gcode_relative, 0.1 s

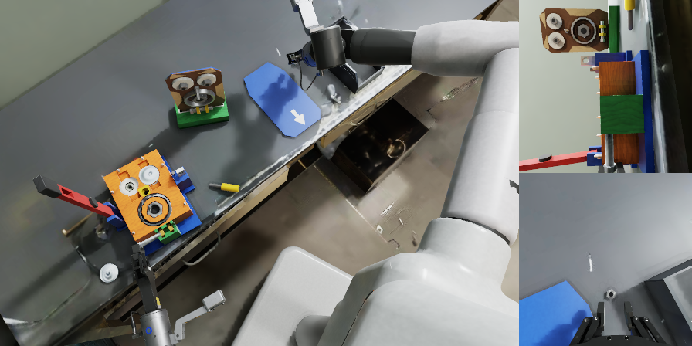R 409 -571 55, 35 -36 -87, -72 -69 0, 24. L 488 45 53, 74 -67 -1, -1 1 -100, 15. Camera 193 22 965, 16 -28 -95, -87 -49 0

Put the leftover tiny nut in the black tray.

T1 G91 G1 X4.1 Y-2.0 Z-9.4 A0.0 B0.0 C-1.7 S22.9
T2 G91 G1 X2.0 Y2.5 Z0.5 A-0.1 B0.1 C-0.2 S0.0
